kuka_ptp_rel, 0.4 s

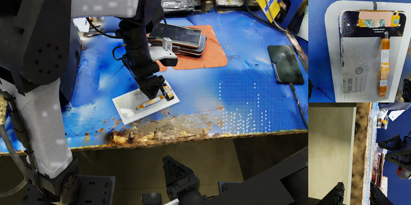R joints 116 113 14 25 77 -15, 77 -4 1, 86 48 -20, 18 9 98, 30. L joints -25 111 79 -63 10 36, 287 66 40, -16 -11 -98, -86 -47 19, 94. Camera -78 14 539, 53 4 -85, 5 -100 -2

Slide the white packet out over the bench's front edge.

R: PTP_REL {A1 0.06, A2 0.03, A3 -0.46, A4 1.73, A5 -0.02, A6 -0.96}
R: GRIP(29.9)
L: PTP_REL {A1 0.02, A2 0.21, A3 0.26, A4 -0.18, A5 -0.01, A6 0.04}
